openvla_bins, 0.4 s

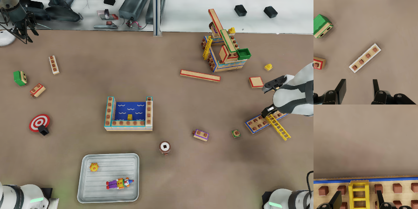R 547 43 944, 0 46 89, 90 -39 21, 57. L -597 -326 928, -1 46 89, 30 -85 44, 44. Camera 904, 1 -45 -89

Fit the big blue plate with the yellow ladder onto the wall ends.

128 128 128 128 128 128 168 128 128 128 128 128 128 129
